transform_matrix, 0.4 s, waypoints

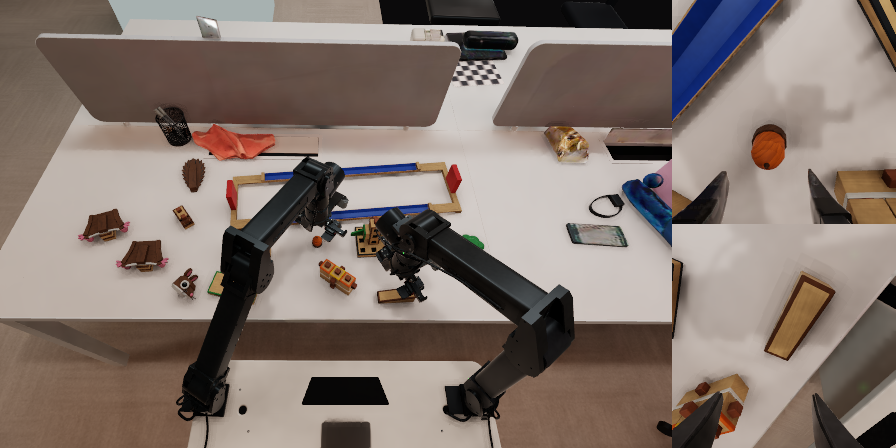R 254 -118 109, 4 6 -100, -89 -45 -6, 53. L 408 74 63, 0 1 -100, -56 -83 0, 51. Camera -93 41 915, 53 -2 -85, 0 -100 2
right matrix: 0.450 -0.892 0.040 0.254 -0.892 -0.448 0.060 -0.118 -0.035 -0.063 -0.997 0.109; gripper: 0.053
left matrix: 0.826 -0.563 -0.004 0.408 -0.563 -0.826 0.007 0.074 -0.007 -0.003 -1.000 0.063; gripper: 0.051

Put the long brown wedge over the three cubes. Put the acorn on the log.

right matrix: 0.151 -0.988 0.012 0.250 -0.988 -0.151 0.022 -0.134 -0.020 -0.015 -1.000 0.093; gripper: 0.054
left matrix: 0.826 -0.563 -0.005 0.408 -0.563 -0.826 0.007 0.074 -0.008 -0.003 -1.000 0.063
